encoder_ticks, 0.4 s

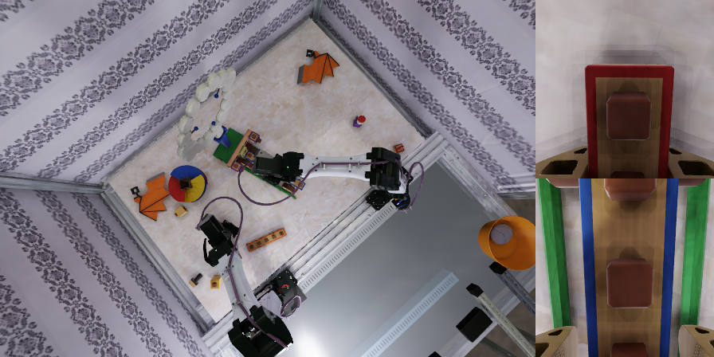R joints 43 124 97 -50 6 23, 352 3 41, 23 7 -97, 33 -94 1, 55. L joints -1 91 46 -30 -4 -17, 297 300 16, 24 6 -97, 24 -97 0, 31. Camera 259 98 950, 9 -6 -99, -65 -76 -1
2532,3458,3156,1478,2117,2309,55,2035,3080,2566,1702,2008,1860,31

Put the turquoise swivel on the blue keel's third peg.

2528,3364,3136,1406,2113,2328,55,1975,3041,2647,1585,1991,1805,0
